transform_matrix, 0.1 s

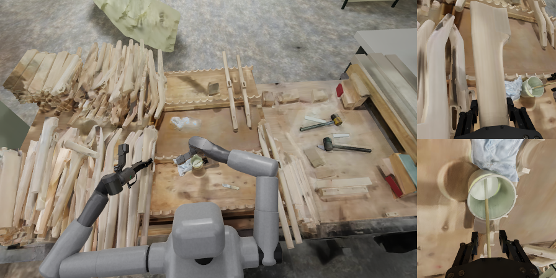R 517 -21 108, 30 -11 -95, 91 32 25, 34. L 457 280 209, 73 -32 -60, -8 -92 39, 45. Camera -95 -15 1206, 56 -3 -83, -5 -100 0
right matrix: -0.275 0.914 0.299 0.517 0.941 0.319 -0.110 -0.021 -0.196 0.251 -0.948 0.108; gripper: 0.034
left matrix: 0.676 -0.075 0.733 0.457 0.242 -0.917 -0.318 0.280 0.696 0.392 -0.601 0.209; gripper: 0.045

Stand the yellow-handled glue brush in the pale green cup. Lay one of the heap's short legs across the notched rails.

right matrix: -0.270 0.915 0.301 0.512 0.943 0.315 -0.109 -0.020 -0.194 0.254 -0.947 0.128; gripper: 0.035
left matrix: 0.721 -0.104 0.685 0.459 0.233 -0.895 -0.381 0.224 0.653 0.434 -0.621 0.171; gripper: 0.000
